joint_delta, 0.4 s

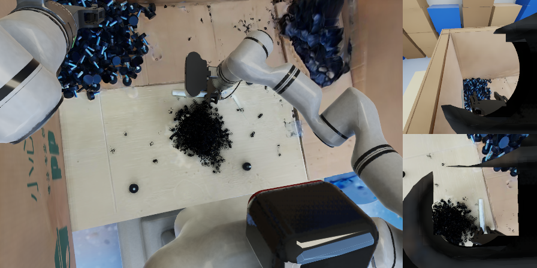R joints 60 120 -109 -50 -141 -84 142, 349 -82 10, 0 0 -100, 98 -18 0, 16. L joints -85 -24 -26 -109 79 -53 -49, 427 223 372, 56 -9 -82, -14 -99 1, 62. Camera 178 178 857, 6 -25 -97, -16 -96 24

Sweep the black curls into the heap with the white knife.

R506482451498547517518484
